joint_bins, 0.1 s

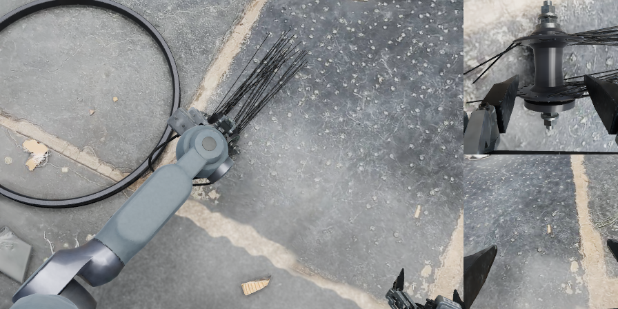R joints -92 68 22 116 21 -26 6, 420 -196 239, 81 16 -56, 16 -99 -4, 101. L joints 56 -72 -19 -77 -93 2 -56, 511 331 72, 42 18 -89, 89 -28 37, 62. Camera 124 53 1333, 27 17 -95, 52 -85 0

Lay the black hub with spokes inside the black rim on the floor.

128 128 128 128 128 128 128 255 126 128 128 133 128 128 131 157
